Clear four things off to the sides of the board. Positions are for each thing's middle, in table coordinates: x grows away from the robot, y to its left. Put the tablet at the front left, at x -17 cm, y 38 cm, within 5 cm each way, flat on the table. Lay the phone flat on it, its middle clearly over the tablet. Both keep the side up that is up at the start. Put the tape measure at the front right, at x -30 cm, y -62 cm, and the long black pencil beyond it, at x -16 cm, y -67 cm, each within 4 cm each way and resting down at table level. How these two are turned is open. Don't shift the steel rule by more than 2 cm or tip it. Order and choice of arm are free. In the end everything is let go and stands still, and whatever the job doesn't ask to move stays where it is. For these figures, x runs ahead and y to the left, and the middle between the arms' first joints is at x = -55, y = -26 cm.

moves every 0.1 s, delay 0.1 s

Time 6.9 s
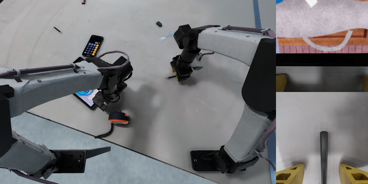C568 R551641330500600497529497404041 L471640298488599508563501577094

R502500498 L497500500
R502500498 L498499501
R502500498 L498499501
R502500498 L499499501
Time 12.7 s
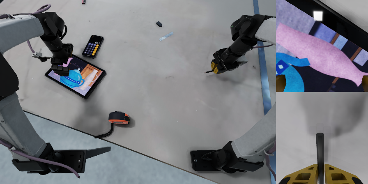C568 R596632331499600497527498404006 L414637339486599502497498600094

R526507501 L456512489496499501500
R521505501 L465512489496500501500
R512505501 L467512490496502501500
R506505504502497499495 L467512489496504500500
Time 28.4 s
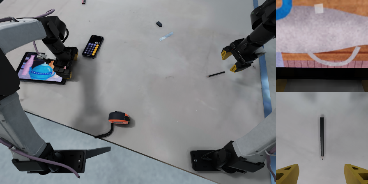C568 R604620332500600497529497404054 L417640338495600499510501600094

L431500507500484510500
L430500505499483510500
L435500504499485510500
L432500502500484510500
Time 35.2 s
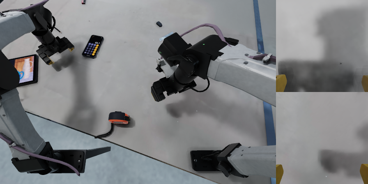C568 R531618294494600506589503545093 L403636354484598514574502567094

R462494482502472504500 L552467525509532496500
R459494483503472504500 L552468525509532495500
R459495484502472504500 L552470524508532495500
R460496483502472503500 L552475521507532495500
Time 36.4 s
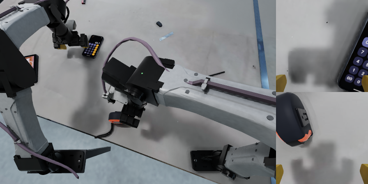C568 R499616278487599505528499596093 L421631366494597523600504507094

R475497486500482502500 L547484510504524494500
R482498489499487502500 L545484507503520494500
R485498490499488502500 L543484507503518494500
R486497491499489502500 L542483507504517494500
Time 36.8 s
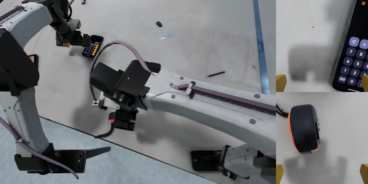C568 R493616275487599504514498599093 L424631367496597523600505495094

R485497490499489502500 L542483507504517493500
R487497490498490502500 L542483506504516493500
R488497491498491502500 L542483506503515493500
R488498491498492502500 L541484505503515493500
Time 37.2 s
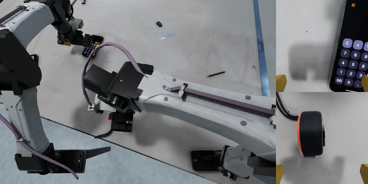C568 R490616274486599503505497600093 L426631368497597523599506488094

R487498490498492502500 L541484506504515493500
R489498491498492502500 L541484505504514493500
R491498492498494502500 L540483505504513493500
R494498494498496502500 L538482505504511493500
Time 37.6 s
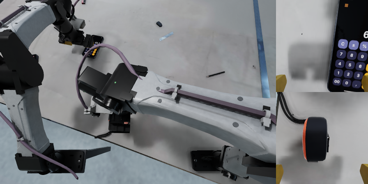C568 R488616273486599503499497600093 L427631369498597523598506483094

R495498494498497501500 L537483504503510493500
R495498494498497501500 L537483503503510493500
R495498494498498502500 L537484503504510493500
R497498495498498502500 L532486502503509493500
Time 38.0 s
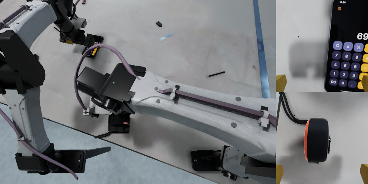C568 R487616273486599503497497600093 L428631370499597523598506481094

R498499497 L521487501503505494500
R499499499 L508487502503502496500
L501488502503500498500
L499488503
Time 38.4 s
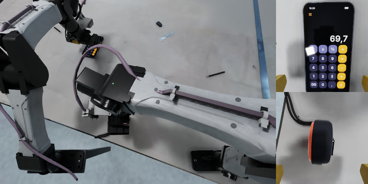C568 R487616271485599500496499600093 L437630369506597523596500474094

L499489502
L499489502
L499491502
L499496500
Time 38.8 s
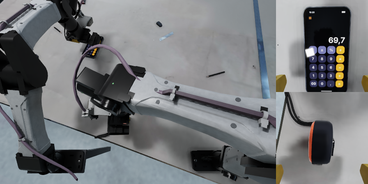C568 R487616271484599500495499600093 L437628370507596525596500473094

L499502499
L499504499
L499504499
L499504499
L499504499
L499504499
L499504499
L499504499
L499504499
R498511499500502500489 L504514509502500500500
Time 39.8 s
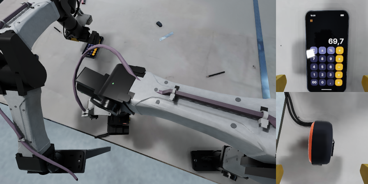C568 R487615271484599500495499600093 L437627370507596527596500473094

R496520499500503500489 L507522517505501499500
R498526498499504498494 L508528518504501499500
R501524496499504496500 L507533509499500499500
R501527496499504496500 L506538501495500500500
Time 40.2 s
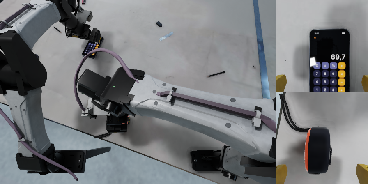C568 R484618272481598502497497600083 L438627377508593536596502473094

R501529496499504495500 L506536497494500500500
R502529496498504494500 L505532496494500500500
R503527497498503495500 L504530495494500500500
R502524497499503495500 L503530495494500500500
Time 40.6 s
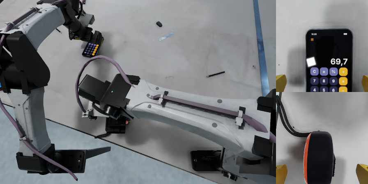C568 R483623272481598502499498600083 L439631377508593535596502473094

R503522497499503495500 L503530495494500500500
R503522497499503495500 L503530494494500500500
R503523497499503496500 L503530494494500500500
R504522497499503495500 L503530494494500500500
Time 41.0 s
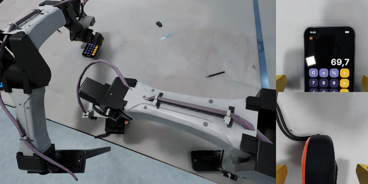C568 R482626272480598502501498600083 L439633377508594534596501473094

R505519497499502495500 L503527495494500500500
R505516497499502495500 L503525495494500500500
R505514497499502496500 L503523496495500500500
R505514498499502496500 L503520496496500500500
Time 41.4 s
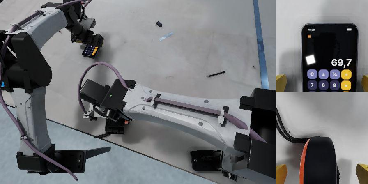C568 R482628271481598502501498600083 L439635377508594532596501473094

R505514498499501495500 L503518497496500500500
R504511498500501496500 L503516497496500500500
R503507498 L503511498
R502502499 L502502500
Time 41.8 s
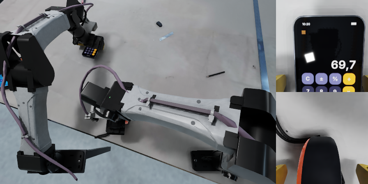C568 R483631271484599502502499600083 L439640376508595529596500473094

L501502500
L501502500
L501502499
L501502499
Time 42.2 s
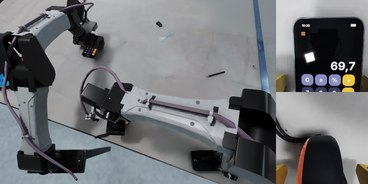C568 R483631271485599502503498600083 L439640376507595529596501473094

L501502499
L501502499
L501502499
L501502499
L501502499
R500500500500500500460 L501502499500500500470
R500500500500500500460 L501502499500500500470
R500500500500500500466 L500502499500500500486
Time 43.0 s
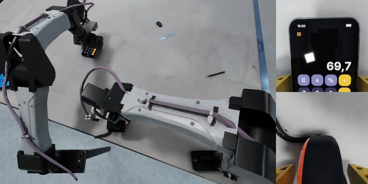C568 R483631271485599502503498600053 L439640376507595529596501474077

R500500500500500500484 L500502498500501500489
R500500499499500500488 L500502498500501500489
R500500499499500500488 L500502498499501500489
R500499499499500500488 L500502498
L500502499
L500502499
L500502499
L500502499
L500502499
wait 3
R498499500
R498499499
hold
hold
